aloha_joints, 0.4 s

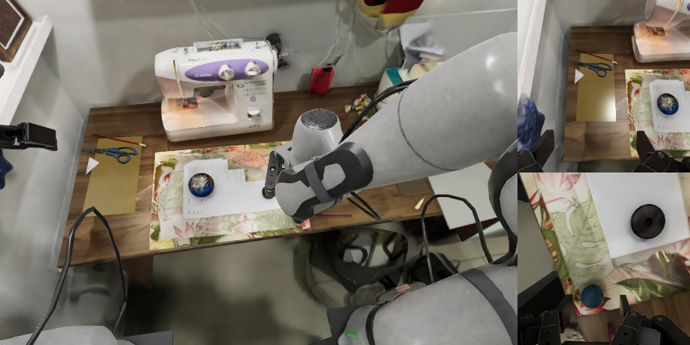R joints 12 -2 9 -160 1 156 -54, 340 -175 59, -4 -2 -100, 96 -28 -3, 55. L joints 4 -63 6 -161 0 126 8, 352 354 392, 48 -2 -88, -2 -100 1, 88. Camera -18 6 817, 54 -9 -84, -13 -99 3
[0.075, -1.098, 0.104, -2.802, 0.008, 2.194, 0.141, 1.00, 0.212, -0.033, 0.158, -2.801, 0.015, 2.722, -0.943, 0.63]

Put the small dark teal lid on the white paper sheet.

[0.075, -1.098, 0.104, -2.802, 0.008, 2.194, 0.141, 1.00, 0.211, -0.100, 0.148, -2.874, 0.034, 2.766, -0.964, 0.62]
